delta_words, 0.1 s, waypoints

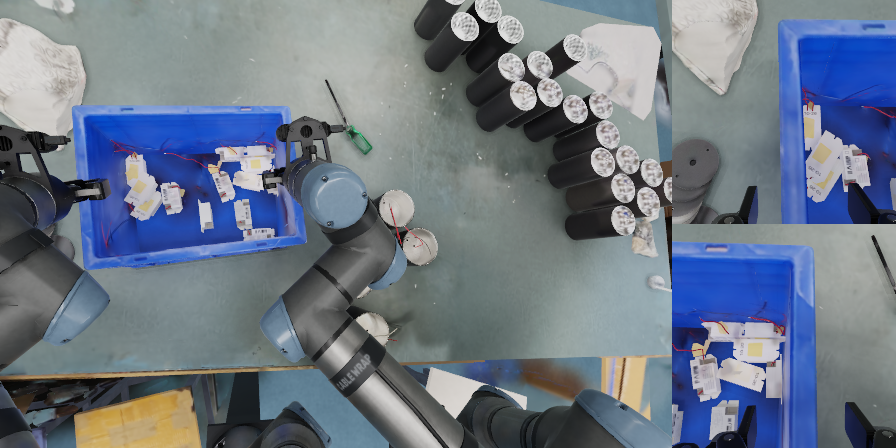R 73 684 205, -7 93 37, 98 0 18, 63. L -306 679 150, -6 93 37, 99 0 15, 64. Camera 935, 23 96 14, 97 -23 0

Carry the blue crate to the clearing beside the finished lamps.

R right 6 down 26 near 7 ccw 1 open 1 L left 6 down 28 near 1 tipaway 0 open 1
